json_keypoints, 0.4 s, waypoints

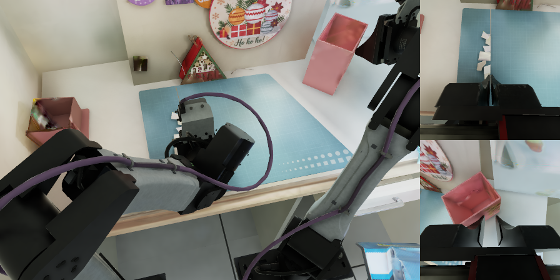R 407 -464 118, 84 28 -46, 25 -96 -14, 27. L 262 -32 32, 84 2 -54, 3 -100 1, 1. Camera -120 28 706, 52 -13 -85, -21 -98 2
{"right": {"points": [306.6, -497.5, 173.9, 401.5, -441.3, 121.4, 413.0, -486.1, 115.0]}, "left": {"points": [161.5, -34.7, 97.7, 262.5, -42.8, 32.5, 261.8, -21.4, 32.3]}}

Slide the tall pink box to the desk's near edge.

{"right": {"points": [289.2, -468.0, 205.2, 401.4, -453.3, 159.1, 395.4, -498.8, 153.2]}, "left": {"points": [163.1, -34.9, 98.0, 262.4, -42.1, 30.4, 261.9, -22.1, 30.4]}}
